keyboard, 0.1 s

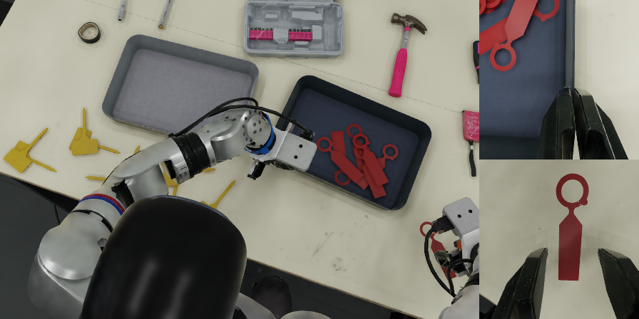R 358 886 121, -11 97 22, 92 1 39, 41. L 92 886 275, 52 84 -13, -42 12 -90, 3. Camera 925, 0 95 31, 100 0 0

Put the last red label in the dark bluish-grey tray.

L> x3
